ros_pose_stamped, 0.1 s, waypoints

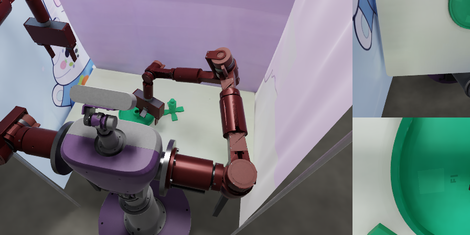R 391 37 45, -7 6 -100, 36 93 3, 90. L 384 368 419, 1 -3 -100, -4 -100 3, 92. Camera -289 -248 1152, 54 11 -84, 20 -98 0
right_pose: {position: {x: 0.3908, y: 0.0372, z: 0.0449}, orientation: {x: -0.183, y: -0.982, z: -0.023, w: 0.038}}
right_gripper: {position: 0.0904}
left_pose: {position: {x: 0.3845, y: 0.3678, z: 0.4188}, orientation: {x: 1.000, y: -0.019, z: 0.006, w: 0.013}}
left_gripper: {position: 0.0920}

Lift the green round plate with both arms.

right_pose: {position: {x: 0.3892, y: 0.0282, z: 0.0459}, orientation: {x: -0.167, y: -0.985, z: -0.011, w: 0.036}}
right_gripper: {position: 0.0920}
left_pose: {position: {x: 0.3839, y: 0.3657, z: 0.4170}, orientation: {x: 1.000, y: -0.019, z: 0.006, w: 0.013}}
